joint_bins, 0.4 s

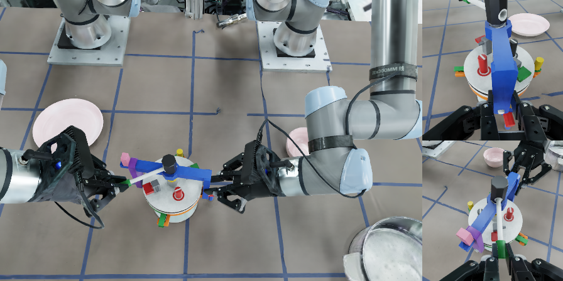R joints 86 -58 68 -80 -56 235, 648 -133 230, -25 58 -77, 92 40 0, 13. L joints -88 -122 -91 -73 38 -250, 618 52 151, -13 -79 -60, -99 17 -1, 26. Camera 876 14 801, -50 5 -86, 1 100 5

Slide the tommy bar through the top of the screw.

130 128 128 128 128 128 0 128 128 128 128 128 128 1
